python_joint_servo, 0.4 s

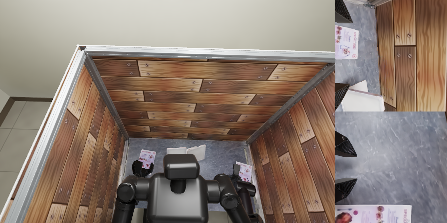R joints 36 -29 -16 -100 -37 42 4, 205 -450 73, 39 -1 -92, -16 -98 -6, 39. L joints 59 11 3 -141 8 23 -2, 251 220 270, 78 -13 -61, -15 -99 2, 103. Camera -107 47 1630, 51 1 -86, 3 -100 1
right.servo_j([0.629, -0.508, -0.276, -1.743, -0.644, 0.729, 0.062])
right.gripper.move(0.039)
left.servo_j([1.036, 0.185, 0.060, -2.466, 0.131, 0.397, -0.039])
left.gripper.move(0.103)

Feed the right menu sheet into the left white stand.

right.servo_j([0.532, -0.573, -0.298, -1.612, -0.685, 0.847, 0.086])
right.gripper.move(0.028)
